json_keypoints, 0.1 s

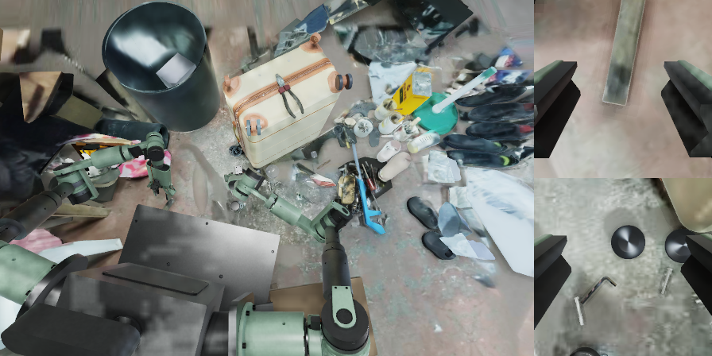R 436 -40 143, 42 19 -89, 37 -93 -2, 63. L 263 286 120, -53 7 -85, 14 99 0, 49. Camera 175 -213 1311, 22 4 -97, 21 -98 1
{"right": {"points": [386.5, -62.8, 249.4, 421.0, -2.1, 143.5, 451.6, -78.7, 141.7]}, "left": {"points": [326.2, 277.0, 221.9, 267.6, 319.8, 120.3, 258.0, 251.5, 120.5]}}

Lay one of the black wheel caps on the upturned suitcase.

{"right": {"points": [388.7, -60.8, 192.2, 429.1, -1.7, 87.3, 458.0, -79.5, 87.4]}, "left": {"points": [326.3, 277.1, 221.9, 267.8, 320.5, 120.3, 258.0, 251.2, 120.4]}}
